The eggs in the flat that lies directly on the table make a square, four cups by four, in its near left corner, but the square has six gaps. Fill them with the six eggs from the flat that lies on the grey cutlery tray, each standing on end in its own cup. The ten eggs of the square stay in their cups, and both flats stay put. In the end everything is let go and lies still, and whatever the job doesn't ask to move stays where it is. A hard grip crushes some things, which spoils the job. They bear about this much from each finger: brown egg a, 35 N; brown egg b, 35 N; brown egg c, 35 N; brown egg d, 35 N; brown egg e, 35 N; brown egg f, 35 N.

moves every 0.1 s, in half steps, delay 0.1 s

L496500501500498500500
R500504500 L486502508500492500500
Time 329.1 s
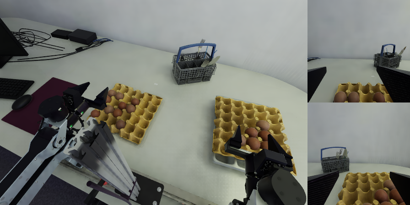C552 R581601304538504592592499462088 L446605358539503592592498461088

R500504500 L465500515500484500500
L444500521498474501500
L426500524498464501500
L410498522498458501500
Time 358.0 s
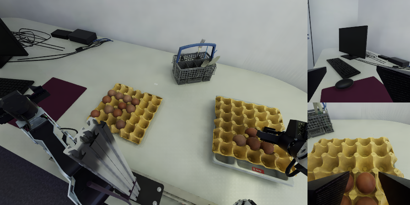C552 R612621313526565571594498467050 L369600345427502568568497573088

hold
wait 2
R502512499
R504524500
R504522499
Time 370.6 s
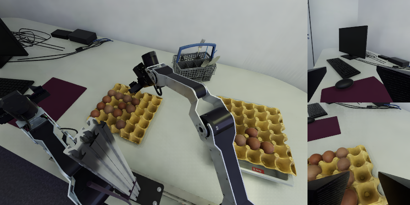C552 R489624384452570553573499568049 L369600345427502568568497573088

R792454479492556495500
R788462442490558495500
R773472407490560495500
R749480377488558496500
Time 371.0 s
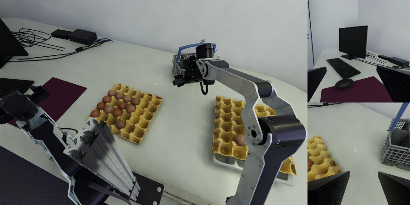C552 R545617377478575562594499535049 L369600345427502568568497573088

R718490353489556498500
R685500340490554497500
R651510333491552499500
R616518338491548499500
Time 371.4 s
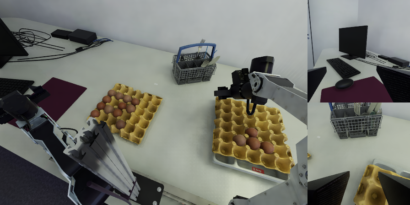C552 R584617349502580560600498499049 L369600345427502568568497573088

R587522351492544501500
R562524370492538501500
R542522392494530500500
R525518420496522501500
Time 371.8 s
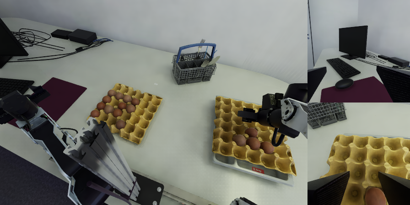C552 R599621324516583554597498474049 L369600345427502568568497573088

R513512450498514501500
R505506479500506500500
R502502493
hold
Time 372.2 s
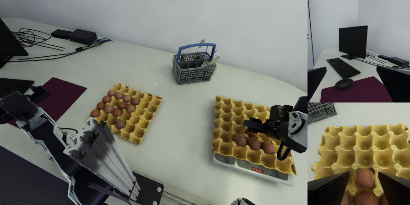C552 R601622318519583552595498469049 L369600345427502568568497573088

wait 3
R500514496
R502526493500502500500
R502534495
R501538497
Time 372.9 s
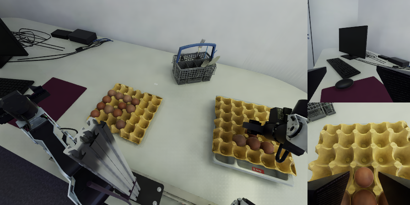C552 R601625317520583553595498468049 L369600345427502568568497573088

R500532500
R499528498
R500518500
R500514500
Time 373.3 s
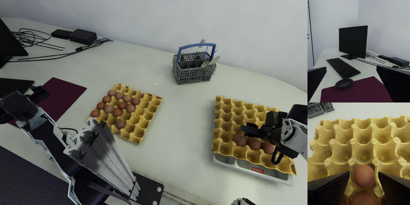C552 R601630317520583553595498468049 L369600345427502568568497573088

R498510501498500501495
R498506501498502501495
R500504500498502501490
R501504502498500501490
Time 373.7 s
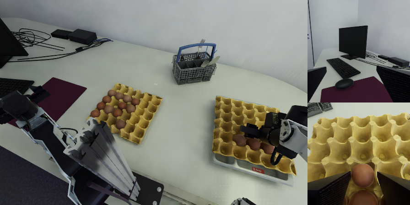C552 R602630317521583552594498467042 L369600345427502568568497573088

R499502503500498500490
R498504501500498500490
R498502501501500502495
R498502501499500503495
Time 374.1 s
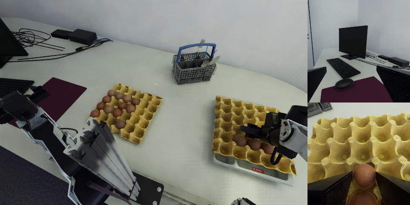C552 R602630317521583552594498467039 L369600345427502568568497573088

R500498500498500501495
R501492502500500500505
R501484502
R501478502
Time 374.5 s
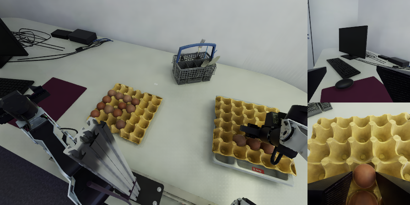C552 R602630317520584551594498467039 L369600345427502568568497573088

R501466504
R502456506
R502446506
R501440504
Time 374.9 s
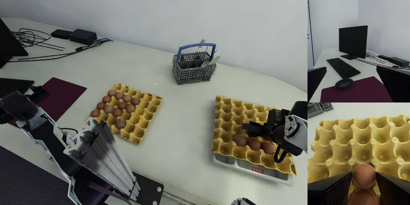C552 R601625317519585550594499467039 L369600345427502568568497573088

R501430502
R503422501
R504442505505500496500
R504468505505500496500
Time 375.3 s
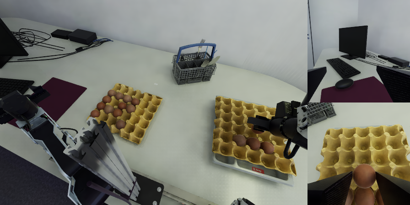C552 R601614317519584551594498467039 L369600345427502568568497573088

R501488502
R497494499
R498494501
R500494500
R500494500
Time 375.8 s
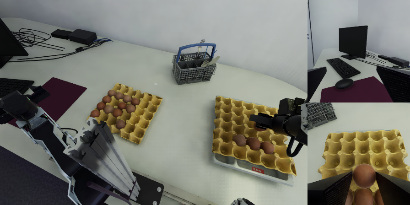C552 R601614317520584551594498467039 L369600345427502568568497573088

hold
hold
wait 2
R498498505500498500500
R490494523500492500500
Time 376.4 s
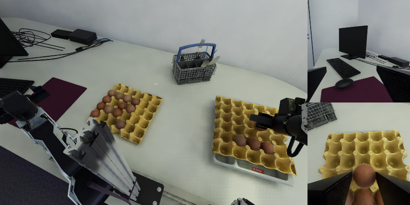C552 R601613317520583551594498467039 L369600345427502568568497573088

R476490550500484500500
R459488578498474501500
R439488598499466503500
R418486617499460503500
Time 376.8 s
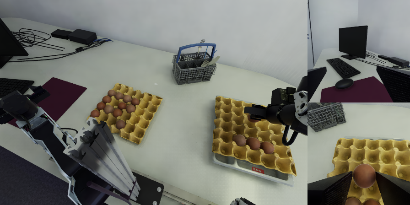C552 R594609330512583555598498481039 L369600345427502568568497573088

R393490629498454501500
R362494638497450499500
R329502636497446499500
R298512626496442501500
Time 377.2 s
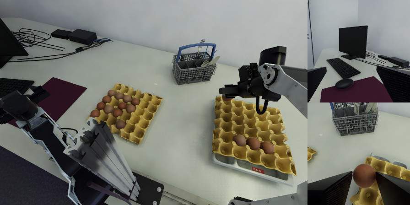C552 R568607355494583556599498513039 L369600345427502568568497573088

R269522607496440501500
R245530584498440501500
R227540553499440498500
R220546517499440498500
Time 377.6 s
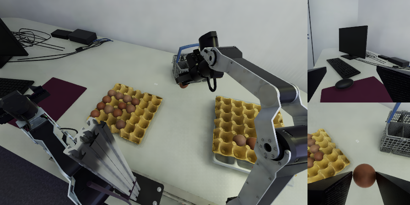C552 R521610371473583549587499550039 L369600345427502568568497573088

R222552484497442499500
R237556455497446499500
R258558432500450500500
R286556415500456500500
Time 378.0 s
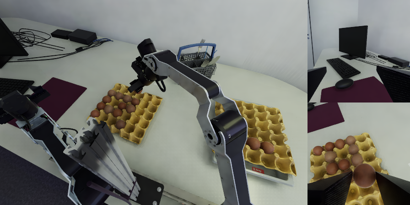C552 R469618364457583536563499578039 L369600345427502568568497573088

R320552410499462498500
R359546417501470497500
R399536436502478499500
R442524460500486500500
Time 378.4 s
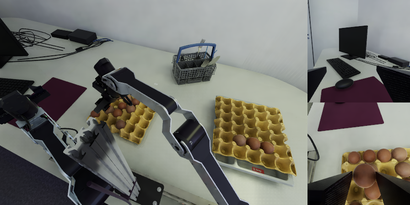C552 R440627346451584525544499590039 L369600345427502568568497573088

R478512487
R496506500
R501504502
R500506500
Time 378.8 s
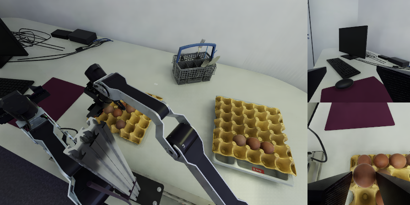C552 R437627345450583525542498591039 L369600345427502568568497573088

R500506500
R500506500
R500504500
hold
R503528501
R505554502
R506570500
R508568499
R504556500
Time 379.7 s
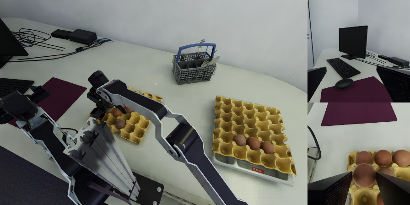C552 R437637345450583525542498591039 L369600345427502568568497573088

R504544500
R503530501
R503524503
R501516504
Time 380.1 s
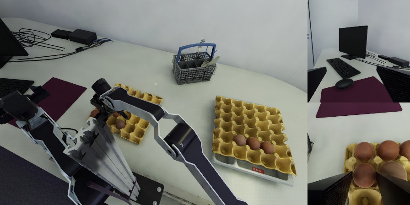C552 R437644345451584524542498591039 L369600345427502568568497573088

R501512504
R501506502500500500514
R501504502500500500510
R501502502500500500505
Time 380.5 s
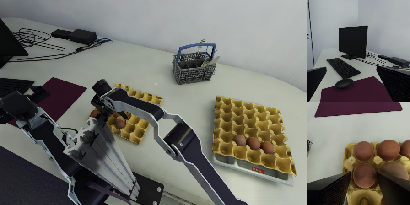C552 R437645345451583525542498591049 L369600345427502568568497573088

R503504501
R503504501
R503504501
R500498500
R501492502
R500484500
R500476500
R500458500
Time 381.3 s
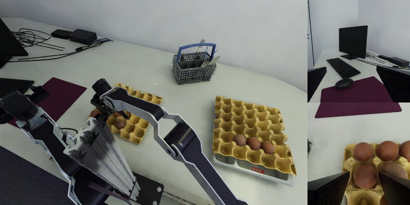C552 R437643346451583525542498591049 L369600345427502568568497573088

R500446500
R499454503
R496472501
R499492498
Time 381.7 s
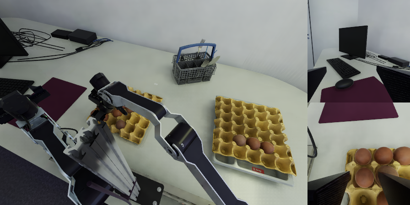C552 R437636346450583525542498591049 L369600345427502568568497573088

hold
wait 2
R507498502
R526492518500504500500
R554484541500510500500
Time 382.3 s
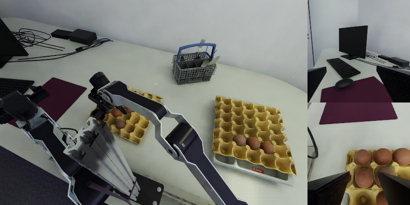C552 R438637346451583525543498590049 L369600345427502568568497573088

R590472566501518502500
R621462582501524504500
R649458587501526504500
R676454585501530504500
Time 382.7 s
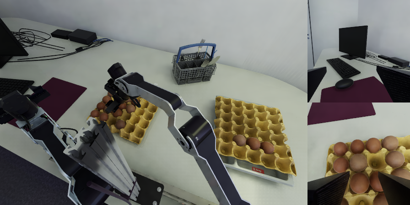C552 R459632360454583531554499584049 L369600345427502568568497573088

R700450576501536504500
R720450562501538504500
R734448541504540505500
R744452518506542504500
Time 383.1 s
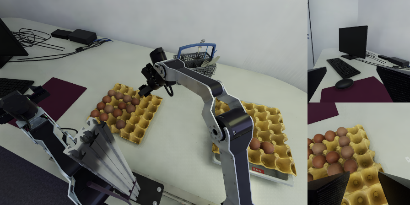C552 R501624373461582542573500568049 L369600345427502568568497573088

R750456488505544502500
R746460460503546503500
R735466432505546502500
R718472409507546502500
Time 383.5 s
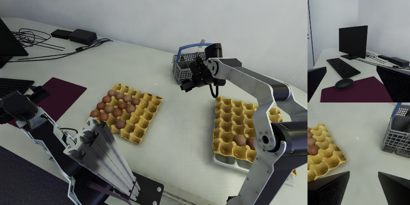C552 R549617368474580554590500543049 L369600345427502568568497573088

R699480388507548502500
R674486374507546502500
R649494364506544500500
R625500361508544499500
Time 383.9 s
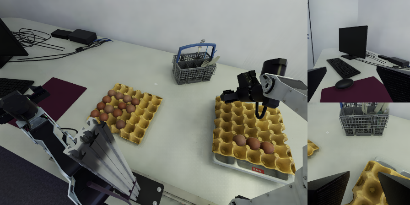C552 R586615346491578562599500513049 L369600345427502568568497573088

R600506363508542499500
R578512368506538498500
R558516377506536498500
R544518391506534498500
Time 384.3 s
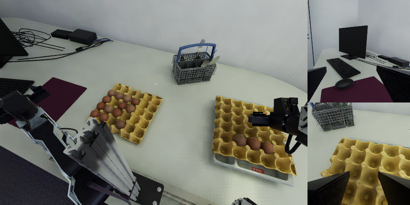C552 R603617321509575565599500486049 L369600345427502568568497573088

R530518405505528496500
R521518421505524496500
R513514439505520496500
R509512456503514497500
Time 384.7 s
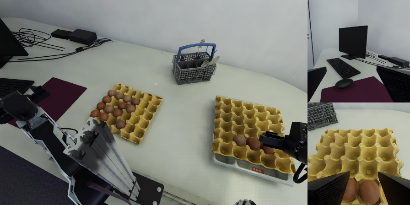C552 R608621305521574564595499469049 L369600345427502568568497573088

R505506473501508497500
R502500489
R501496497
hold
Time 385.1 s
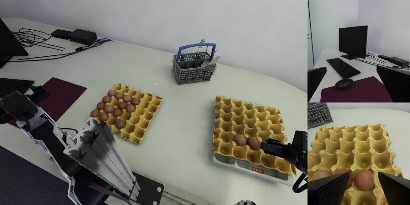C552 R609622301524573564594499466049 L369600345427502568568497573088

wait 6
R500514500
R498530501502496499500
R497540499
R497544499
